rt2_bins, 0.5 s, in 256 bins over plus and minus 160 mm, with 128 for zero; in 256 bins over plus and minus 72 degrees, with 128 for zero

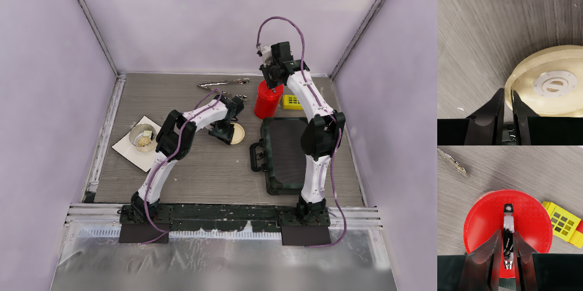R 520 -186 199, 64 12 -76, 42 -88 22, 11. L 327 -10 25, 0 7 -100, 96 -30 -2, 6. Camera -198 39 981, 47 -1 -88, 1 -100 1

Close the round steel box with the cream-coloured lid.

0 130 119 124 142 131 113 255 121 168 164 128 129 124 255
